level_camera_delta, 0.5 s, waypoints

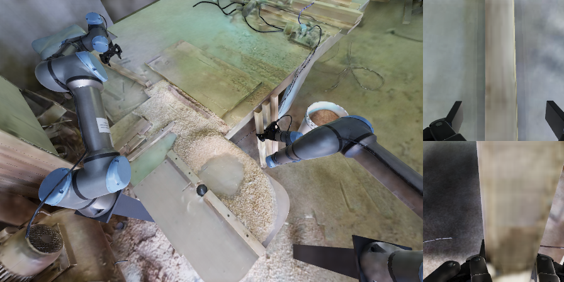R 233 1070 669, -56 62 55, 71 1 71, 39. L -758 665 1075, -28 94 20, 59 1 81, 87. Camera 716, -10 86 50, 99 11 0

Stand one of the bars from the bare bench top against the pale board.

R500506501500500500480 L500500500500500500501
